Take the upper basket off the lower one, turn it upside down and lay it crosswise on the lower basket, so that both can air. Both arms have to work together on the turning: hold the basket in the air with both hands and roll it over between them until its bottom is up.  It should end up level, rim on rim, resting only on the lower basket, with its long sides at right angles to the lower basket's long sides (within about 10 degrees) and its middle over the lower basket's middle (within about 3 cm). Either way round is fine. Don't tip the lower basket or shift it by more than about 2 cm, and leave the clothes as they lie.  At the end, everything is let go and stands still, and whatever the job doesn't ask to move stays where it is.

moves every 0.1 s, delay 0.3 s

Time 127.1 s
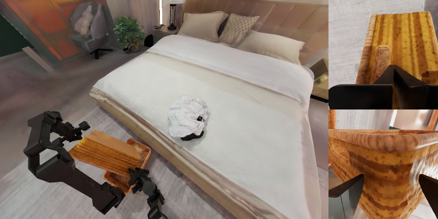C556 R442693256418516555473405486068 L360660294501600495564503576000

R494491500509498497506 L504505498499499497500
R495491500506498499500 L504504498
R495489501504499501500 L504503498
R494489500503499502500 L504503499
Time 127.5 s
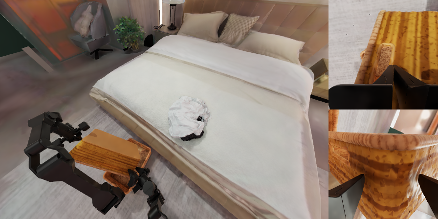C556 R442694256418516555466410475067 L359661293503600494562503578000

R493490499503498502500 L505502499
R495491500503499501500 L504502499
R495490500503499501500 L505503499
R495489500503498502500 L504502499
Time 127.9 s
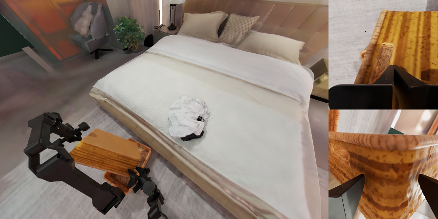C556 R442694256418516555465410474067 L359662293503600494562503578000

R495489500503499502500 L505502499
R494489500503499502500 L505502499
R495489500503499502500 L504502499
R495489500503498501500 L505503499
R494490500503498501500 L505502499
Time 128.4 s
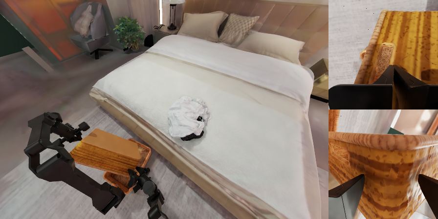C556 R442694256418515555465410473067 L359662293503600494562503578000

R495490500502499502500 L505502499
R494489500503499502500 L504503498
R494489499503498502500 L505502499
R495489500503498502500 L505502499
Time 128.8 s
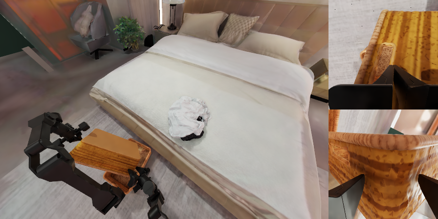C556 R442694256418516555465410473067 L359662293503600494562503578000

R495490501503499501500 L505502498
R495490500 L505502499
R495489500503499502500 L504502499
R495489500502499502500 L505502499
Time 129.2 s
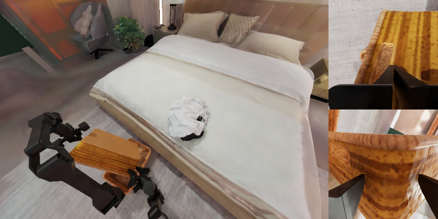C556 R442694256418515555465410473067 L359662293503600494562503578000

R495490500502499501500 L505502499
R495490500503499501500 L505503499
R494489500503498502500 L505502498
R494489500503498502500 L505503498
R495489501503499502500 L505503499
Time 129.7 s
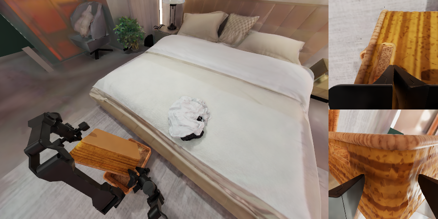C556 R442694256418516555465410474067 L359662293503600494562503578000

R495489500503499502500 L505502499
R494489500503499502500 L505502499
R494490500505499500500 L504503498
R493490500507498498500 L505505497498500498500
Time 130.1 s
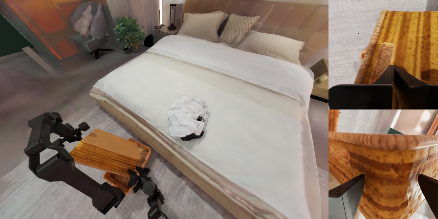C556 R442694256418515555465410473067 L359662293503600494562503578000

R492492499511498495500 L505508496498499497500
R493494500514498493500 L505510496498498496500
R493496499515497492500 L505512496497498495500
R493496499515497492506 L505513496497498495500
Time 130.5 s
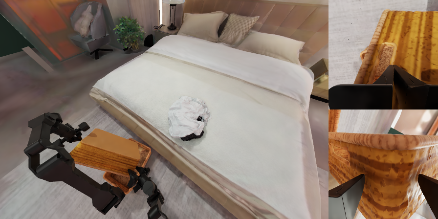C556 R442695256418516556461413469067 L359663293503600494562503579000

R492492499511498495500 L506509497498498496500
R492491498510498496500 L506508498498499497500
R493492498510498496500 L506510498497499496500
R493493498511498495500 L506511497497499495500
